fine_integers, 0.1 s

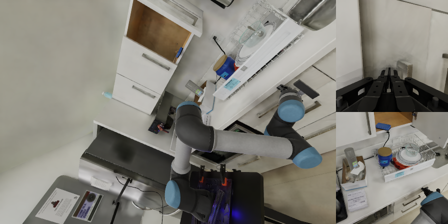R 629 -430 -79, 85 24 -47, -45 -13 -88, 1. Camera -5 -777 551, 49 86 -16, 30 -34 -89
62915,-42984,-7926,-17234,13015,-7860,132

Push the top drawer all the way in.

61272,-43525,-7497,-17407,13152,-7727,29
